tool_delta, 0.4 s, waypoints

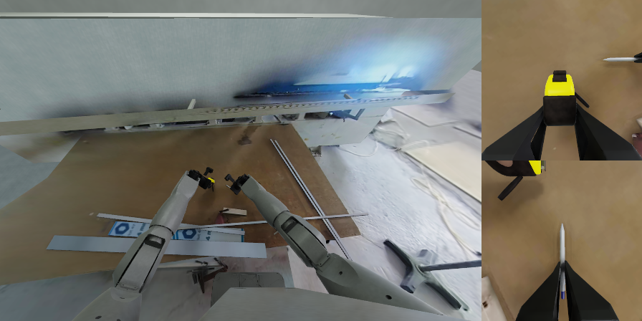R -51 881 488, -39 89 24, 55 1 84, 7. L -236 843 507, 21 92 32, 83 1 -56, 38. Base. Camera 912, 0 76 65, 100 0 0

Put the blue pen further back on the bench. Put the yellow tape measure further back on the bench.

R492502515500500500521 L495507523500500500532 B500500501
